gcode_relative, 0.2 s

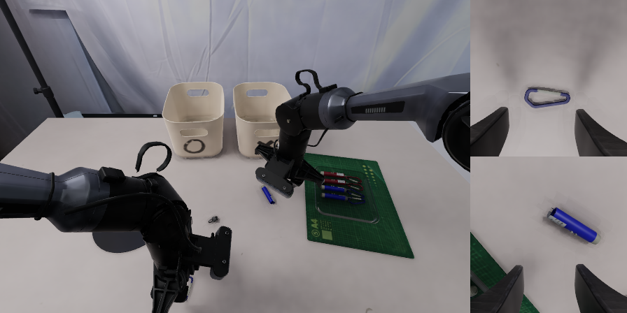R 365 -123 66, 17 -6 -98, 60 80 6, 40. L 150 100 41, -2 3 -100, -100 9 2, 55. Camera -9 1 493, 74 -1 -68, -1 -100 0

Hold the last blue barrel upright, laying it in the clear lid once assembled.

T1 G91 G1 X0.7 Y12.9 Z-0.1 A-2.4 B-1.6 C5.6 S41.3
T2 G91 G1 X0.4 Y0.2 Z0.0 A0.0 B0.0 C0.0 S56.2
